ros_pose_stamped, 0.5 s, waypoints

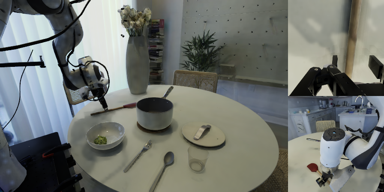R 494 316 23, 23 -3 -97, 16 99 1, 54. Camera 174 -568 487, 53 75 -39, 81 -58 -1
pose: {position: {x: 0.4941, y: 0.3157, z: 0.0232}, orientation: {x: 0.079, y: 0.990, z: -0.004, w: 0.118}}
gripper: {position: 0.0536}

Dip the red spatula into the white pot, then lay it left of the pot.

pose: {position: {x: 0.4946, y: 0.3114, z: 0.1190}, orientation: {x: 0.074, y: 0.997, z: 0.003, w: -0.002}}
gripper: {position: 0.0834}
